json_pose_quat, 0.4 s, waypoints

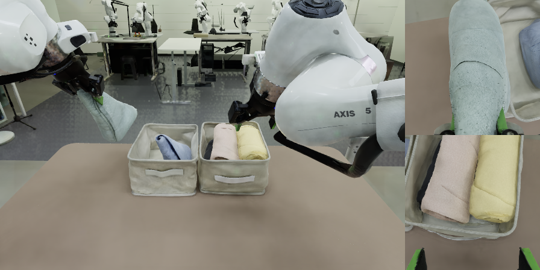R 450 -156 273, 58 6 -81, 14 -99 3, 86. L 526 283 312, 54 -14 -83, -17 -98 5, 30. Camera -111 -30 556, 87 1 -49, 2 -100 1
{"right": {"position": [0.450, -0.156, 0.273], "rotation": [0.007, -0.950, -0.070, -0.305], "gripper": 0.086}, "left": {"position": [0.526, 0.283, 0.312], "rotation": [0.050, 0.954, -0.077, 0.285], "gripper": 0.030}}

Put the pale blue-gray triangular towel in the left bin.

{"right": {"position": [0.448, -0.185, 0.271], "rotation": [0.028, -0.950, -0.082, -0.298], "gripper": 0.087}, "left": {"position": [0.509, 0.183, 0.327], "rotation": [0.042, 0.938, -0.030, 0.343], "gripper": 0.000}}
